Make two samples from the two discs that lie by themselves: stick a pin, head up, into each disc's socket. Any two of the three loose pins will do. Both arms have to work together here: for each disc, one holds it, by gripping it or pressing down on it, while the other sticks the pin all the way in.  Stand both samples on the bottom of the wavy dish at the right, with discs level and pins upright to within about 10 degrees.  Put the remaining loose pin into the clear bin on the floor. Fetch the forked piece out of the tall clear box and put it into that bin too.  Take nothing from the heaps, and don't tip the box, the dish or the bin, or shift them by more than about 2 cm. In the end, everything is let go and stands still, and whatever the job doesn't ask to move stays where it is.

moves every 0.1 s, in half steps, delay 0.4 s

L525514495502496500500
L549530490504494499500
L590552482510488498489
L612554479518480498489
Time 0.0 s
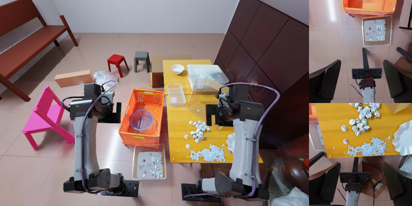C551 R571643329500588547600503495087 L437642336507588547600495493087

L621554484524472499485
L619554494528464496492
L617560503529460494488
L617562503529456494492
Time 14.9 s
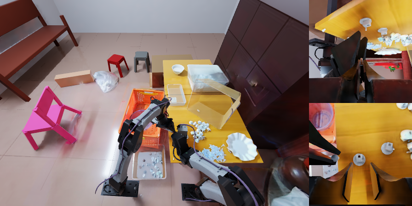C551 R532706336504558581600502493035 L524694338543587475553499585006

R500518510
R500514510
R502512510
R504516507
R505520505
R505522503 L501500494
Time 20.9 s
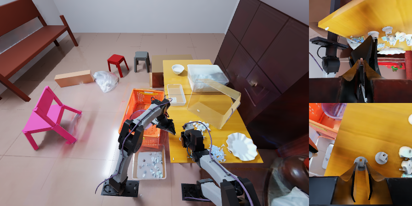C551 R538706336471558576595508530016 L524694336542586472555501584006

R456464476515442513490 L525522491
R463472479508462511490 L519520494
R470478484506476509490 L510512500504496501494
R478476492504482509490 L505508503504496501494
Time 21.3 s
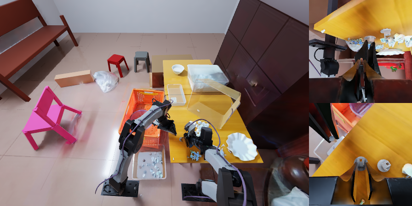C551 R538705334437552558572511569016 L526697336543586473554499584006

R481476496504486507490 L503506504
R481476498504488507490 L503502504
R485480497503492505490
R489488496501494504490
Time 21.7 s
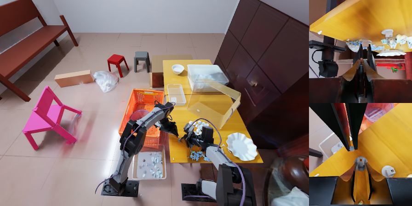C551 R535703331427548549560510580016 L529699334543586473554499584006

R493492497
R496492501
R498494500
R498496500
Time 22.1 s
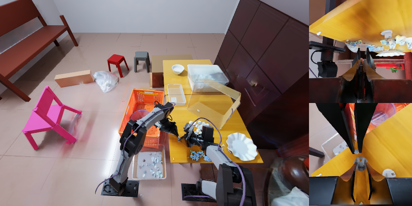C551 R534702331424546546556511582016 L529700334543586474553498585006

R498496502
R498496502
R498496502
R498496502
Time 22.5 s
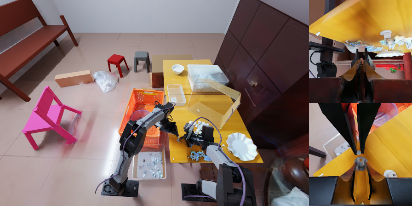C551 R533701331423545545555512583016 L529699335543587476553497585006

hold
hold
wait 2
L503504495
L507508494
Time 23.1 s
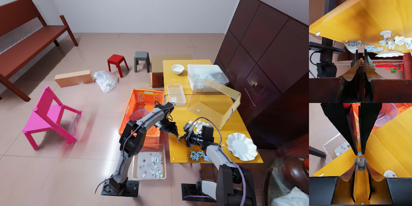C551 R533700331423545545555511583016 L529699335543587476553498585006

L507508494
L509508496
L511510496
L509510496
L508506498
L505502503
L503500505
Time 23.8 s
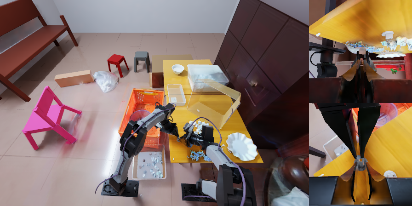C551 R533700331423545545555511583016 L530701333543587475553498585006

L501500504
hold
hold
hold
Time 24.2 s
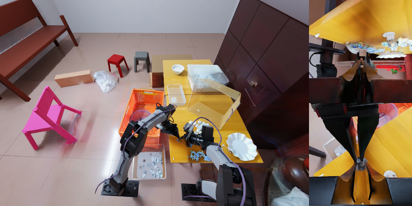C551 R533700331423545545555511583016 L531702332543587475553498585006

hold
hold
L498504502
L499510504
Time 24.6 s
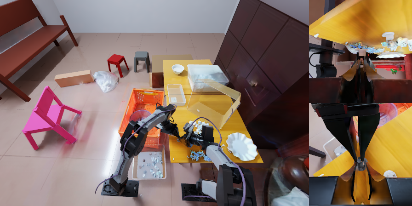C551 R533701331423545545555511583016 L531702333543587475553498585006

L499514504
L498518502
L498518500
L498516498
L498512498
L498512498
L498512498
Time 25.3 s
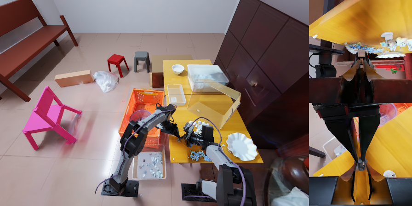C551 R533700331423545545555510583016 L531702333544587476553497585006

L498510498
L498510498
L498510500
L498508500
L498508500
L498508500
L498508500
L498508500
L498508500
L498508500
L498508500
L498506500
L498506498
L498506498
L498506498
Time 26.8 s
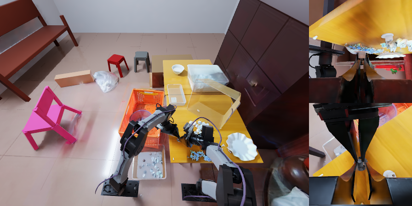C551 R533701331424546546555510583016 L531703333544587476553497585006

L498504498
L498504498
L498504498
L498504500
L498504498
L498504500
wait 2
L500504500
L500508500
L500506500
L500506500
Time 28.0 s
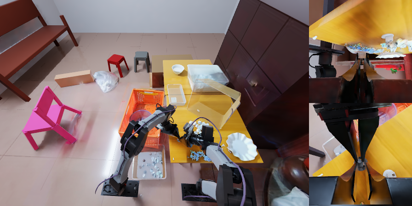C551 R534701331424546546556511582016 L532703333544586475553497585006

L500506500
L500506500
L500506500
L500506500
L500506500
L500506500
L500506500
L500506500
L500504500
L500504500
L500504500
L498508502
L499510504
L498508502
L498508502
L498508502
L498508502
L498508502
L498508502
L498508502
L498508502
L498508502
L498508502
L498508502
L498508502
L498508502
L497510505
L495512507
L495512505
L495512505
L495512505
L495512505
L495512505
L495512505
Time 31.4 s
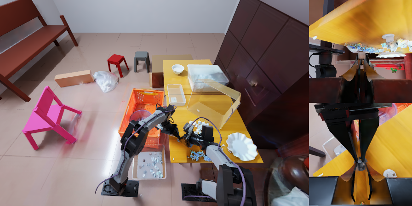C551 R534701331424546545556511582016 L532704333545586474553498585006

L495512505
L495512505
L495514505
L495514505
L495514505
L495514505
L495514505
L495512505
L495510507
L495508507
L495506507
L495506507
L495504507
L493504507
L493504506
L493506506
L493506506
L493506506
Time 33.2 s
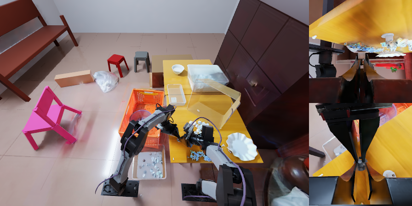C551 R533701331424546546555510583016 L532703333545585474553497585006

L493506506
L493506506
L493506506
L493506506
L493506506
L493506506
L493506506
L493506506
L493506506
L491506508
L489506508
L489506508
L489506508
L489506508
L489506508
L489506508
L489506508
L489506508
L489506508
L489506508
L489506508
L489504508503500505494
L489504508503500505494
L489504508503500505494
L489504508503500505494
L487504509503500505494
L488504511503500505494
L486504511503500505494
L484504511503498505494
L484504511503498505494
L486504511503498505494
L486504511503498505494
L486504511503498505494
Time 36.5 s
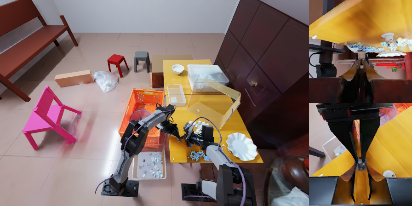C551 R533700331423545546555510583016 L532703333546585474554497584006

L486504511503498505494
L486504511503498505494
L486504511503498505494
L486504511503498505494
L486504511503498505494
L486504511503498505494
L486504511501498506494
L486504511501498506494
L486504511501498506494
L486504511503498505494
L486504511503498505494
L488498511503498505494
L488492511503498505494
L490486510503498505494
L490480510503498505494
L493480507
R504502501 L496478503
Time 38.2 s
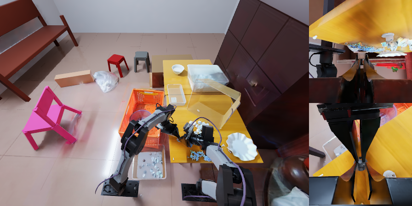C551 R533700331423545545555510583015 L532703333545585474554497584006

R504504501 L504480497
R506504501 L513476491
R506504501 L513476491
R504504501 L513476493
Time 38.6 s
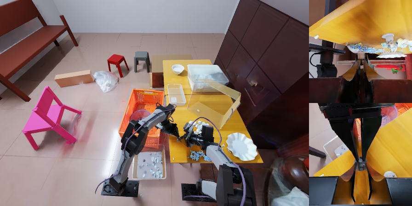C551 R533700331423545545555511583015 L531703333543586474554498584006

R504504501 L509476496
R504504501 L509476496
R504504501 L511476496
R504504501 L511474494
R504504501 L509476496
R504502501 L509474496501498494494
R504502501 L507474496501500494494
L507474496503500493494
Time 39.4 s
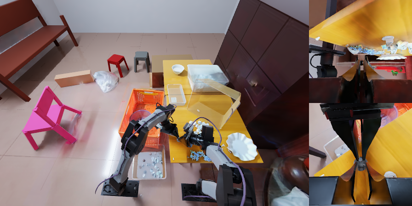C551 R533700331422545545554511583015 L530704333541587474554499584006

L507476496503500493494
L507476496503500493494
L506480499501500494494
L505486497499500494494
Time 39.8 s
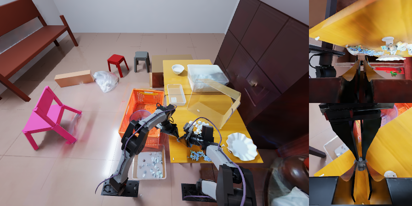C551 R533700330423545545555511583015 L530704333541588475553500585006

L505492497
L505494497
L504494497
L504496497
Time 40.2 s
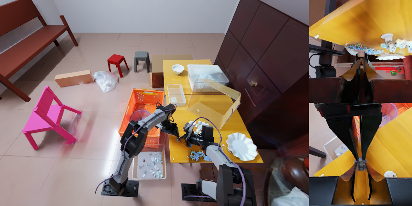C551 R533700330423545545555511583015 L531702333541588477553498585006

L502496500
hold
hold
hold
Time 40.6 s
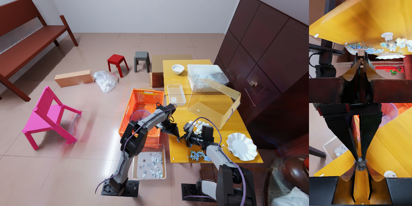C551 R533700331423545545555511583015 L531701333542588476553498585006

hold
L498504502
L498506502
L498506500
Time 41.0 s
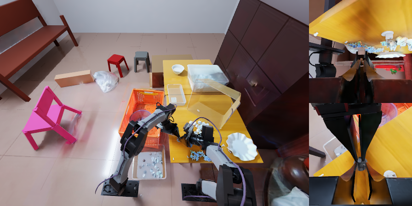C551 R533700331423545545555511583015 L531701333543587475553498585006

L498506500
L498506500
L500504502
L500504502
L500504502
L500504502
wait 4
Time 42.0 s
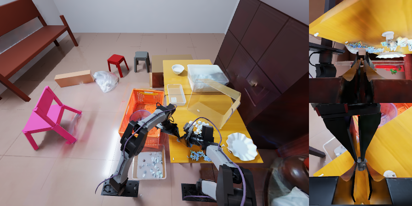C551 R533700331423545545555510583015 L531701333543587475553498585006

L498506500
L494510501
L494508501
L496504503
L499502504
L499502504
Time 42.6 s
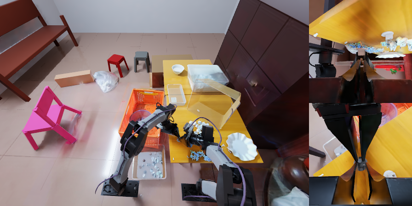C551 R533700331423545545555510583015 L531702333543587475553498585006

L497502505
L497502505
L497502505
L497502505
L498502502
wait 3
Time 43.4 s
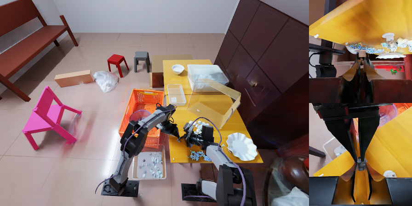C551 R533700331423545545555510583015 L531702333543587475553498585006

L500502502
L501506504
L501508504
L501512504
L501512504
L501512504
L500512502
L500512500
L498512500
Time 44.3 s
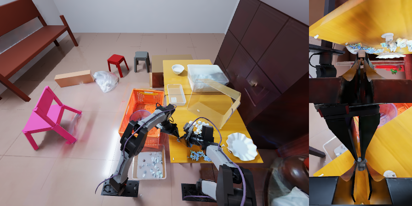C551 R533700331423545545555510583015 L531702333543587476553497585006

L498512500
L498512500
L500512500
L500510498
L500510498
L500506500
L500504500
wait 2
